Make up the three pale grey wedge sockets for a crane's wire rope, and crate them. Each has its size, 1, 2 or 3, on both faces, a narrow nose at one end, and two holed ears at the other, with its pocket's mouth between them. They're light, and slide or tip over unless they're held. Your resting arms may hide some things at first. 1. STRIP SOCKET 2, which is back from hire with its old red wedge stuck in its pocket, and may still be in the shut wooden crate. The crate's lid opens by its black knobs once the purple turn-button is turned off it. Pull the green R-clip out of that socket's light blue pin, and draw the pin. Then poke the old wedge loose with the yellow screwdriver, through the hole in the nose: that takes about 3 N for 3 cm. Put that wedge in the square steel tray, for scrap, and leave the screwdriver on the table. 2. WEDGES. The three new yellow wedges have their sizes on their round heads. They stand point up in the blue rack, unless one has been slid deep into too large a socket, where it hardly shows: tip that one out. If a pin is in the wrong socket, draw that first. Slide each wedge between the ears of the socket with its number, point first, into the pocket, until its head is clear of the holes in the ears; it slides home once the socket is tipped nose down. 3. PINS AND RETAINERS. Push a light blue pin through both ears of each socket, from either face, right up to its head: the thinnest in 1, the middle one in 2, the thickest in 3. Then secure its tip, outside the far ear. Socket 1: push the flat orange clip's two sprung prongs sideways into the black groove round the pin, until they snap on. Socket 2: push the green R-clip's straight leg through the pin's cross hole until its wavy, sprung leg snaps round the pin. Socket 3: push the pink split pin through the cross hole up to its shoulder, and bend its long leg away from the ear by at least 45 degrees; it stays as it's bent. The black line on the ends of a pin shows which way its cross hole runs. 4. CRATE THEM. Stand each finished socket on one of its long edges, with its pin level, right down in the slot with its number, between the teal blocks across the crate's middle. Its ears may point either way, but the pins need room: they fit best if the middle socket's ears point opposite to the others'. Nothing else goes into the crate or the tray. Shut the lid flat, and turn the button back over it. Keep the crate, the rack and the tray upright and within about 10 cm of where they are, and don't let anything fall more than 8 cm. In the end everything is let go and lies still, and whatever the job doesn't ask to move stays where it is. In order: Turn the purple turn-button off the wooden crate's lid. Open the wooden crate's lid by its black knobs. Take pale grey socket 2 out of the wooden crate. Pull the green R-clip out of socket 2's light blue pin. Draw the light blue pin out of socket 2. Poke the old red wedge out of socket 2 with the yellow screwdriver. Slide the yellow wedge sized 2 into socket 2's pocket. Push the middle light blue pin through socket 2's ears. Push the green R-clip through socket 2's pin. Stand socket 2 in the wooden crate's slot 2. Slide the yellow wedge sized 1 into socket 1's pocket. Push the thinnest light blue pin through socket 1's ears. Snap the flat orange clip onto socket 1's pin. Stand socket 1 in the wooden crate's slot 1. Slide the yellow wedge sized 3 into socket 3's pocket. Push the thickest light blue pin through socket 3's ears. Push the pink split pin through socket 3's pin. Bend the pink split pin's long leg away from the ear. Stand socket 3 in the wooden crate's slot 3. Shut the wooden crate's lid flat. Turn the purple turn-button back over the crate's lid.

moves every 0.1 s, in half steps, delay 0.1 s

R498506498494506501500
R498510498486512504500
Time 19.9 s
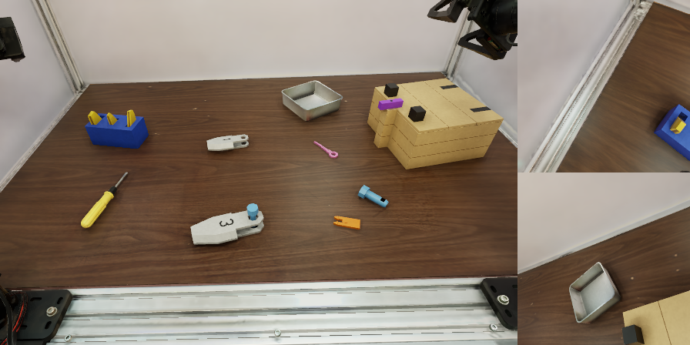C542 R579554407462542582581558508088 L376554388464569562588504547088

R491524493468528506500
R483530492453542510500
R471530489433560514500
R472530487421574516500
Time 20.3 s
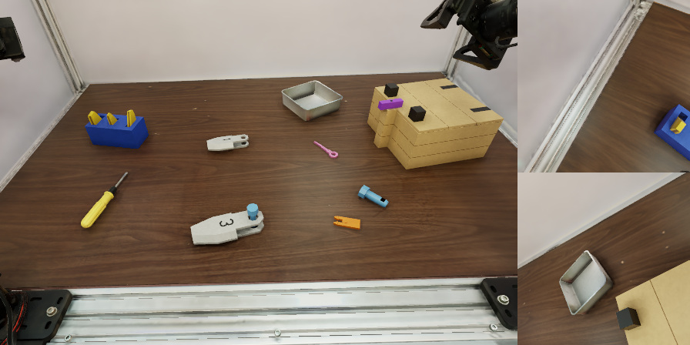C542 R576559406469554578579560490088 L376554388464569562588504547088

R476536481413586515460
R478548468407590513460
R485552461409586511460
R489548455412582509482
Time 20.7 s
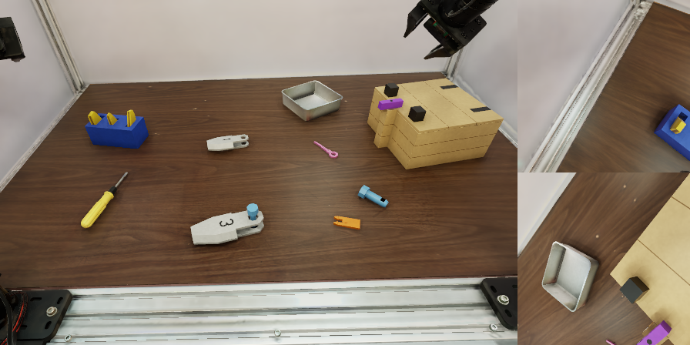C542 R567563408485580559563553444047 L376554388464569562588504547088

R494540452422572505488
R492530449428564505500
R490522451440554503500
R487516457448546504500
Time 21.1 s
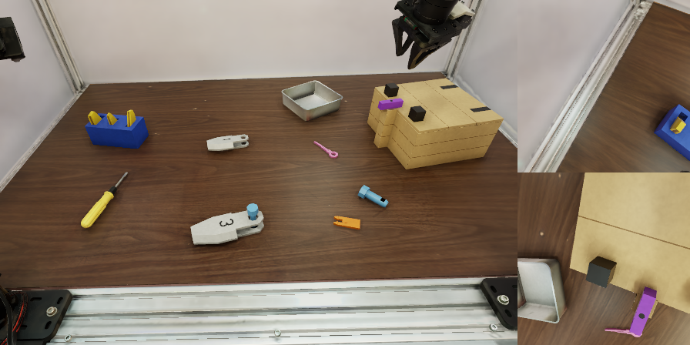C542 R565569407495595530537530412032 L376554388464569562588504547088

R487510459458534503500
R489504461468524502500
R494500464478514501500
R496494468484508500500
